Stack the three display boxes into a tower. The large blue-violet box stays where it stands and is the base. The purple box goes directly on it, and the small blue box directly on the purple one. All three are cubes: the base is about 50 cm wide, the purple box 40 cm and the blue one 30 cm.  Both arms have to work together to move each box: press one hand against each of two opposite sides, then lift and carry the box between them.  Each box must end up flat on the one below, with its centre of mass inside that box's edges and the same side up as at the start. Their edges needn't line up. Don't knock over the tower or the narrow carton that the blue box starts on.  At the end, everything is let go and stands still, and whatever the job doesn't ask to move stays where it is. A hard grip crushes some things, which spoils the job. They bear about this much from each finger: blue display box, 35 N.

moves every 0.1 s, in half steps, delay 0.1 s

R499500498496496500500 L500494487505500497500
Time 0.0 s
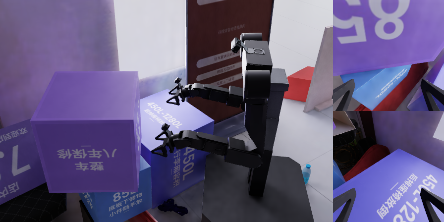C535 R503788701408538512514502599099e624782695 L486786590408537515516500599100e604782560

R499500498491492500500 L501488475510500497500
R498498501487486502500 L502476448513498498500
R497496508485484501500 L503466432517498498500
R494496512485484501500 L502458421517498498500
R488496508483482502500 L505460422519498498500
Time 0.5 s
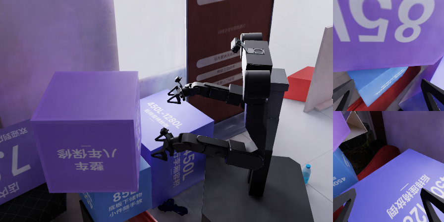C535 R503786697407537496501515599099e624782699 L486784581410539520515483598100e604781556

R488498508487486500500 L504466434514496498500
R487498511488486499500 L505466436514496498500
R487494500482484500500 L505464436519500498500
R485494505486486498500 L502462430513498500500
R481490502486486498500 L501464428513496498500
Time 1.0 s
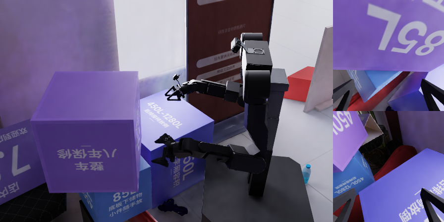C535 R500784695409532474485532594099e620780706 L487776563412539526512464592100e604778547

R477486498484484499500 L502468435520498495500
R478488500486486498500 L499470434516498497500
R474486497485486496500 L494468427514496498500
R471484490482484495500 L493470430520496495500
R469482491486484498500 L492472433518496496500
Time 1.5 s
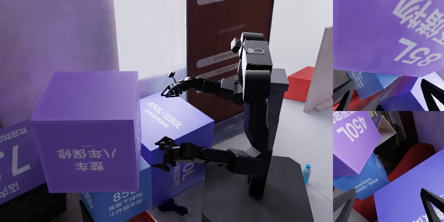C535 R496779692414528458474546585099e614779710 L488769552413537533510447584100e604776541

R465478483485484496500 L492470428517496498500
R464478480481482493500 L492470428521496497500
R461474479483484497500 L492474428518494496500
R454470478484486494500 L489470430518494496500
R452468470482484491500 L489468432520496495500
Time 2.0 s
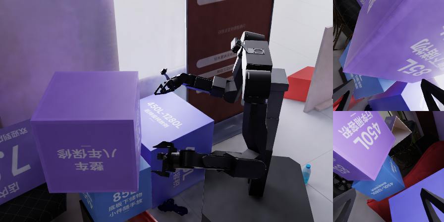C535 R487771687422522441463561571099e599777713 L487760535414532539507430572100e600772534

R450464466483484493500 L489468432519496498500
R450460460481484493500 L488466437519496498500
R451464453480484492500 L484472443520494495500
R448464452480484490500 L480468445519496498500
R448458452480484490500 L478464450519496498500
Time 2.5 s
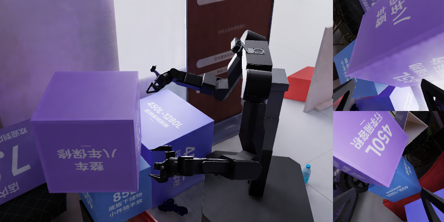C535 R475761680432517428460573555099e584773712 L484752523414527543504418557100e593769529

R448458452480486490500 L475468452520494495500
R449460449480486490500 L475464461521496497500
R468478462488490493500 L483476473513498498500
R469478464489490490500 L480478476512498497500
R464470457485488487500 L472476478517498494500e473476475
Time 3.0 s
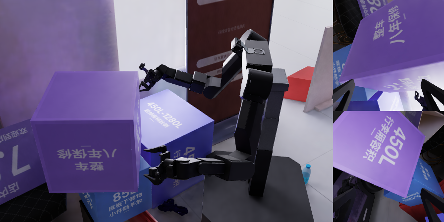C535 R466753673439512421461582542099e570768708 L480746516414523545500411545100e586765526

R451458444481486487500 L464462475521498497500e464468471
R465462455487490495500 L478476482509498496500
R469470459488492493500 L472482489511498495500
R467476458486490485500 L462482496517498494500
R457464443481486483500 L453464494520500495500
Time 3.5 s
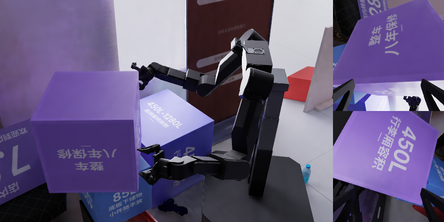C535 R457746665447508416469591528099e558762704 L473740512414519547495404529100e579761522

R467458454486490494500 L472472492510500497500
R469466459489492492500 L469478495510498497500
R467476458485490483500 L457478503517498494500
R460468444482488480500 L444466509522500494500e448468494
R470462452488492493500e459458489 L465476506512500497500e469476491
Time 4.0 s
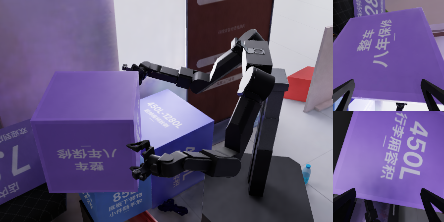C535 R449738657453504412477596517099e549755699 L464733512414515549492402516100e569757522

R477466462488492494500e467462496 L473488500506498495500
R479490470494492487500 L470488501510498493500
R474490477490494485500 L465482506511500495500
R478476473492494493500 L471484505508500498500
R484476468493494495500 L480494501505498497500
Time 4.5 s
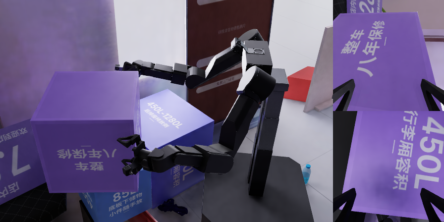C535 R442731650457500410484598507099e541745697 L457727513414512549489401506100e561752522

R489486472493494495500 L482498504505500496500
R490490480493494495500e484476499 L484496508505500497500
R490488480493496495500e485476501 L483496506
R491494482 L485498505505500497500
R491492486496496497500 L486500507505500497500
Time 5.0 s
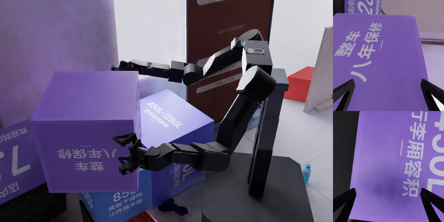C535 R440727645459497409488599502099e537740696 L454725513414512549488401502100e558750522

R491494486496496495500 L486498507505500497500
R494492487 L486500509
R499492485 L489502510
R501494484 L494506510
R501496484 L495508509
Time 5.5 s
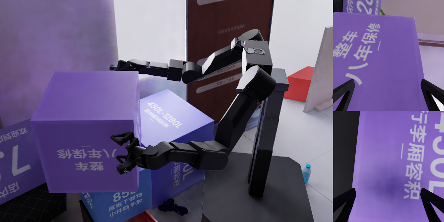C535 R438727646459497409490599501099e536738696 L452724513413511549487401500100e556749522

R502494486 L495508509
R502494486 L495508509
R502492486 L495508509
R501494488 L496506506
R500496496 L498506505
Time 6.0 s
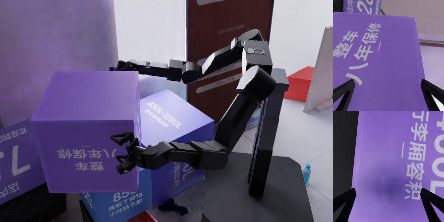C535 R438726644461496408490599500099e535738695 L452724514414511549487401500100e556749522

hold
hold
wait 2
R497502488 L494502510
R494502474 L487504519
R493502457 L481504534
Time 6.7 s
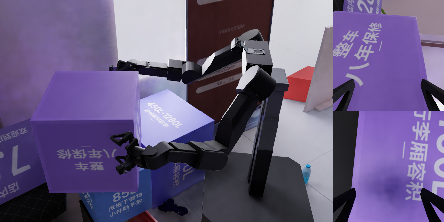C535 R438727642460496408490599500099e535737694 L451725515414511549486401499100e555750524

R494502445 L479504539
R495504449 L482500537
R496510455 L487498533
R497508461e491486491 L494492529
R499508465e492486493 L498486528
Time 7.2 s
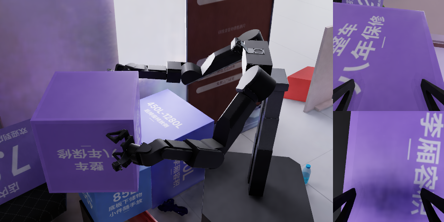C535 R436726633460494408490599498099e533735689 L446728523414512550485401497100e553751528

R505506469504496500500 L500486527495502504500
R506504471 L500490527
R510500462503494501500 L500492531496506502500
R515498453504490503500 L500492542496510502500
R519498447504490503500 L499494554499512503500
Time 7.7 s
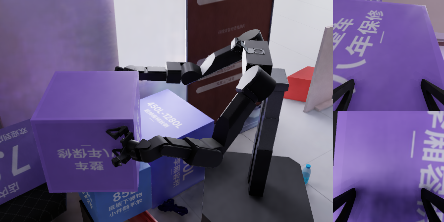C535 R437727627462494408490599498099e532734687 L446728528415512551485401498100e552752530

R523496431503488501500 L498496565499516503500
R526492421502486504500e491488473 L497494572500516504500
R529488413502484504500e491484471 L498492579500518504500
R533476416504482505500 L501480580501518506500
R534464419503484505500 L504470582499518507500
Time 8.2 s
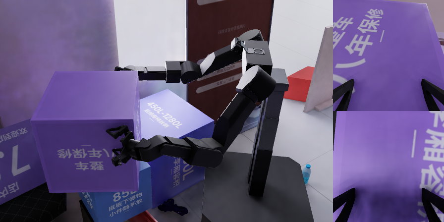C535 R436726627462495408490599499099e531732688 L446728528415512551485401498100e552752530

R544450426499484507500 L510454586500520509500
R550440429498482510500 L514442589500520509500
R556428431497482512500 L517430590499518512500
R556424431499482512500 L518424589497518512500
R554430427497482512500e498498492 L517430585495518513500
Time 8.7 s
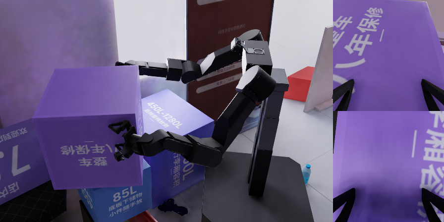C535 R439719630462497408491600500099e532733692 L449721532415513551483402497100e551752530

R550440425496482511500e497496493 L515440582497518512500
R549464417503482510500 L510460575496518511500
R544472412502482508500 L506472568498518510500
R543474410500482509500 L505474566497518508500
R543476410500480509500 L505474566497518508500
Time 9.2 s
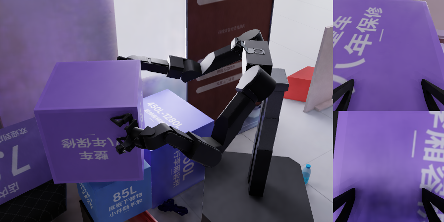C535 R440715631461496408491600499099e533733695 L450717533415512552485401498100e550751530

R543476410500480509500 L505474566497518508500
R542476411500482509500 L503474567498518510500
R542478411500482509500 L503474567498518510500
R542476411500482509500 L503476567497518508500
R542476411500480509500 L503476567497518508500
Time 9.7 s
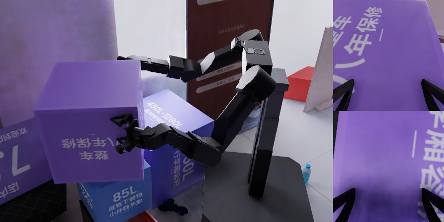C535 R440715631461496408490600500099e533733695 L450717533415512552485401498100e550751530

R542476411500480509500 L503476567497518508500
R542478413499482507500 L503476567497518508500
R542480411499482507500 L503478567497518508500
R542478411499482507500 L503478567497518508500e484506523
R542476411499482507500 L503476567497518508500
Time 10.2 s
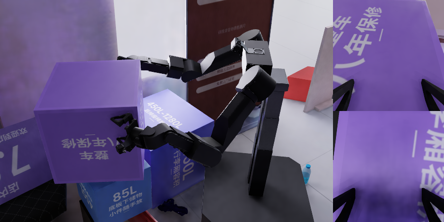C535 R440715631461496408490600500099e533733695 L451717533416513552485401499100e550751530

R542474411500482509500 L502478568500516509500
R542476413500480509500 L502478568502516508500
R541476414500480509500 L502478568502516508500
R549466423500484509500 L506468577500518509500
R558458432502486508500 L509458589498520510500
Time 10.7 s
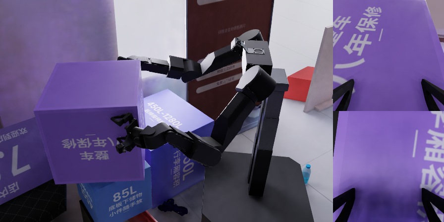C535 R440715631461496408491600500099e533734696 L451716533416513552484401499100e550751530

R577440448502488513500 L516442603497524512500
R584434457502490513500 L521432617495528513500
R592436465500492513500 L523430622496530515500
R593438467500492513500 L527432625496530515500
R592446465500490513500e519524513 L527438625496530515500
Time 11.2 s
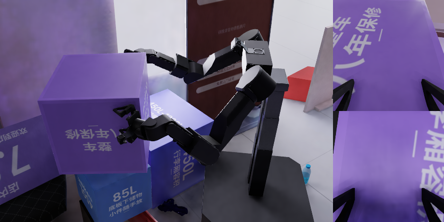C535 R449707638455498411491600502099e538739702 L453709540418513556484401500100e547749530

R591454467499490512500e520524515 L529444630496532515500
R593464471503492510500 L531450634497534512500
R595464472503492510500 L534450635497534512500
R597468476501492511500 L535452638498534514500
R596474478501492511500 L538458639498534514500
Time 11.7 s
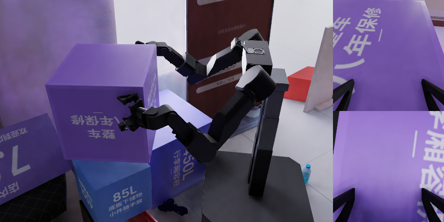C535 R461701649447497415490599503099e545745711 L456702551423512563485401502100e544747532

R594480479503492510500 L540464643498536514500
R573486458502488508500 L534468621497532512500
R574490460502488508500e515526486 L536470620497532512500
R580498468503490505500 L540472629497534512500
R590498483502494508500 L545474645498536514500
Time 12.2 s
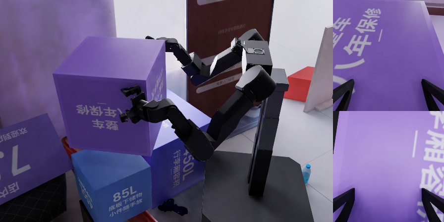C535 R473699660440496420489599503099e554751716 L459700563429512569487401503100e542748536

R568496467503490507500 L541476627499534512500
R568500467503490505500 L542478624499534512500
R573508472502492504500 L545482629499534512500
R586510490503494505500 L551482647500538513500
R565506473504490505500 L545482627499534512500
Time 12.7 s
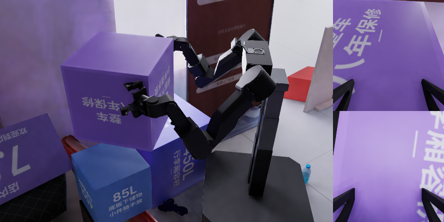C535 R482699669434495425488599504099e562757719 L461701574434512574487401504100e540749539

R563510470504490505500 L548484623499534512500
R568520476504492503500 L551490629499534512500
R581524494504496503500e554538496 L556496648501538511500
R559516476504492503500e531526490 L552494626501534511500
R558514472504492503500 L553492619501534511500
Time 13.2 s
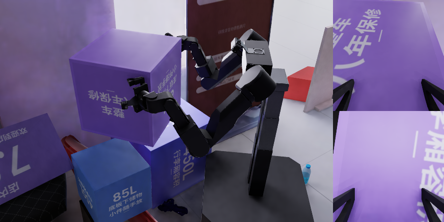C535 R493702680427495431488599505099e573762723 L463703586441512580488401505100e539751545

R564520480503492501500 L557492628502534513500
R577524498504496503500 L560498649502538513500
R556520482504492500500 L558494625501534511500
R551518478504492500500 L558492621501534511500
R559518485504492503500e543524488 L560490629502534513500
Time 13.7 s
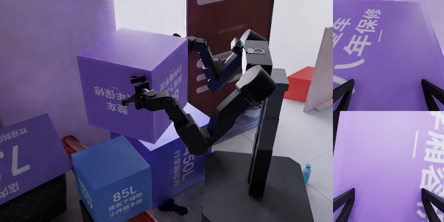C535 R502705688422495438489599506099e586767724 L464707598447512584489401507100e538755552

R570526502504496503500e565528488 L564496651503538512500
R563528505503500501500 L563502654503538510500
R560526500504498500500 L562500648503538510500
R558526501504498500500 L559502647503538510500
R553528499504498500500 L556506648503538507500
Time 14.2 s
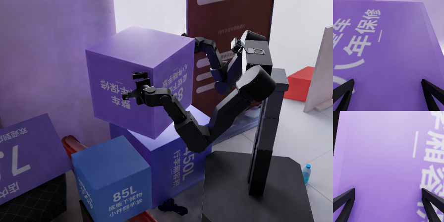C535 R513710701416494446488599507099e598771723 L466711614456511589491401508100e538757559

R548528499504496500500 L555508647503536507500
R547526500504496500500 L555506647505536506500
R541526498504496500500 L554506645505534506500
R535528499504496500500 L554508645504534505500
R530528499504494498500 L554508645504534505500
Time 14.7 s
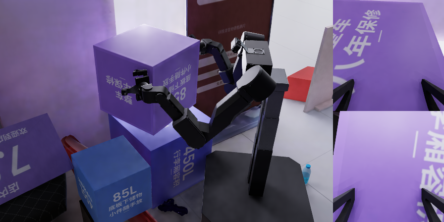C535 R523716713411494455488599509099e614774721 L466716632465510593493401508100e537758568

R523530502502496499500e535508481 L552510646504534505500
R517530503502496499500e531508481 L551508647504532505500
R512530503500498500500 L550506645504532505500
R508520485500492500500 L553492619505530506500
R501520484500492500500 L551490620505528506500
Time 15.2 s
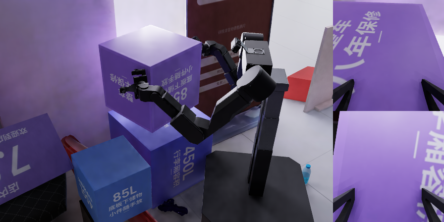C535 R528723725408495462490599510099e624775718 L464725650473511596491401509100e536758577

R497522490503494501500 L548490628506528508500
R499530503500496500500 L546500647505530506500e484482563
R498520486500492500500 L553494623504528505500e486482545
R494520483500492500500 L555494618504530505500
R493522486501492502500 L550492627505530506500
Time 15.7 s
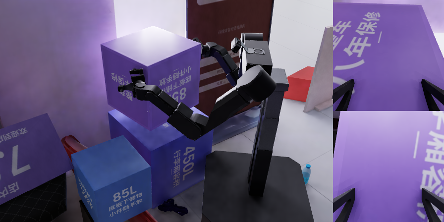C535 R528728732406494467490599511099e627775716 L461730660476511596493401509100e534756582

R492528497501496502500 L548502646504530505500
R492518484500494500500 L556494626505528502500
R489524481500492500500 L557502619504526503500e488480548
R487530482504492503500 L555506624505526506500e486474549
R487542491501492502500 L554518636503530505500
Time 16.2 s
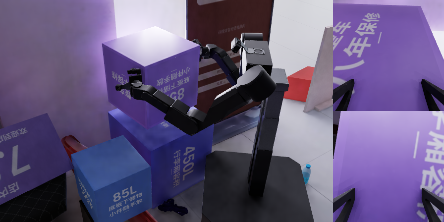C535 R529734742404494473490599513099e629776714 L457736673480509598495401509100e531752587

R488530475500490500500 L560508615503526501500
R484534472500490500500 L566518610504524500500
R483540468504490503500 L565524607507524505500
R481546465500490500500 L567532607505522502500e499488549
R480552459497488499500 L570536599502522499500e499490540
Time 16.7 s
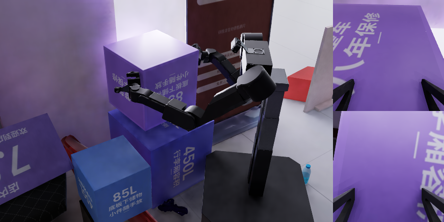C535 R529744747403494476490599513099e630777712 L455747680482509598494401508100e528749590

R478544450499486503500 L573524587503524505500
R476528445500484504500 L569506582503522505500
R475522443501484502500 L569502582504522505500
R476518445502484504500 L572500585506522504500
R475512443501484502500 L573494587506520504500
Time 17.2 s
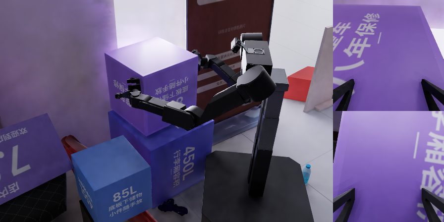C535 R529754748403494477491599512099e631778708 L455756682483511598494401510100e528748590

R476510445501486502500 L576494588504520503500e506498535
R476504445503486501500 L578494589505522502500e505498533
R475506443501484502500 L580496584504524503500
R474506441501484502500 L575494582504524503500
R476510441500484500500 L577498581504524503500
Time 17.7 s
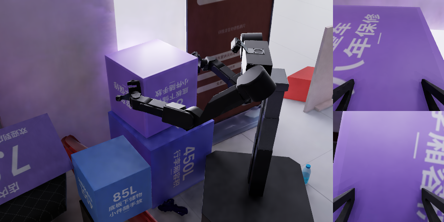C535 R529757749403494478491599512099e632778707 L455760682482511598494401510100e527747590

R476512441498484501500 L576502579503522501500
R474514441498484501500 L577506581503522501500
R474514441497484499500 L577504581502522499500e505500533
R474510441497484499500 L577502583502522499500e505500533
R474508441497484499500 L578498580501524502500
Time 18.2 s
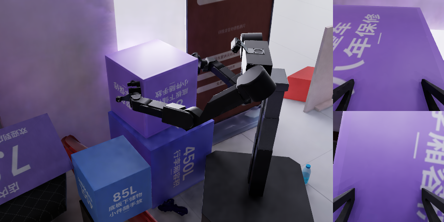C535 R529758749403493478490599513099e632778707 L455761683481510598494401509100e527747589

R474508441497484499500 L578498578503522501500
R474508441497484499500 L578498578503522501500
R474508441497484499500 L578498578501522502500
R474508441497484499500 L578498578501522502500
R474508441497484499500 L578498578503522501500
R474508441497484499500 L578496578503522501500
R474508441497484499500 L578496578503522501500
R474508441497484499500 L578498578503522501500
R474508441499484498500 L578498578503522501500
R481508451499488498500 L562498564503518501500
R487510464500492500500 L547498546500514500500
R492512475500494500500 L531500532500510500500
R499514485499498498500 L517500516500504500500
R509512496 L498498501
